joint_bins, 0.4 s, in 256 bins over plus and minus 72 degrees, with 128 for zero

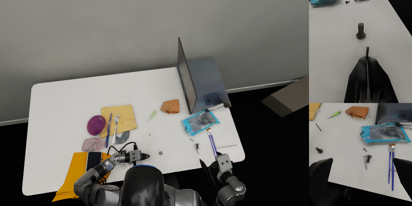R joints 14 -36 -68 -50 15 77 84, 162 -265 194, 72 35 -60, 40 -92 -6, 82. L joints -18 54 -52 -3 -26 -12 -29, 175 13 18, 13 -91 -38, -99 -14 0, 2. Camera 77 -13 1020, 38 0 -93, 3 -100 1

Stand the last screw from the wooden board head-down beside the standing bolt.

128 128 128 128 128 128 128 255 128 128 128 128 128 128 128 0
